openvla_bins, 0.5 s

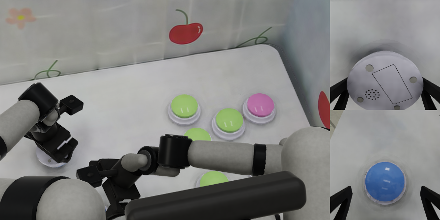R -149 204 1093, -60 66 45, -44 -75 50, 89. L -271 94 1204, 5 52 85, 78 51 -35, 87. Camera 1109, 0 -55 -83

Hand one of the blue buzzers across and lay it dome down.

127 130 131 128 128 128 255 127 131 133 128 125 130 130
